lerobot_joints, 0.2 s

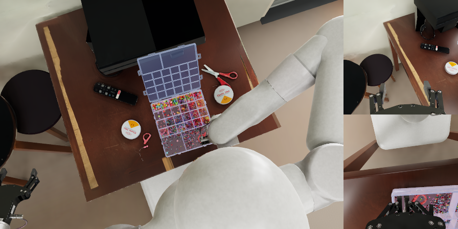R joints 84 33 -129 -130 -23 20 60, 168 -100 16, -1 0 -100, 9 100 0, 4. L joints 52 32 -77 -126 -31 44 -69, 256 433 284, 75 -30 -59, -37 -93 -1, 71. Camera 132 61 1108, 15 -6 -99, -36 -93 0
{"right_j1.pos": 84.1, "right_j2.pos": 32.6, "right_j3.pos": -129.4, "right_j4.pos": -130.2, "right_j5.pos": -22.8, "right_j6.pos": 20.2, "right_j7.pos": 59.8, "right_grip.pos": 6, "left_j1.pos": 51.6, "left_j2.pos": 31.7, "left_j3.pos": -77.2, "left_j4.pos": -125.5, "left_j5.pos": -30.7, "left_j6.pos": 44.4, "left_j7.pos": -68.8, "left_grip.pos": 100}

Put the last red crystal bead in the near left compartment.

{"right_j1.pos": 85.5, "right_j2.pos": 33.4, "right_j3.pos": -128.5, "right_j4.pos": -130.3, "right_j5.pos": -21.8, "right_j6.pos": 18.7, "right_j7.pos": 60.2, "right_grip.pos": 0, "left_j1.pos": 51.6, "left_j2.pos": 31.7, "left_j3.pos": -77.2, "left_j4.pos": -125.5, "left_j5.pos": -30.7, "left_j6.pos": 44.4, "left_j7.pos": -68.8, "left_grip.pos": 100}
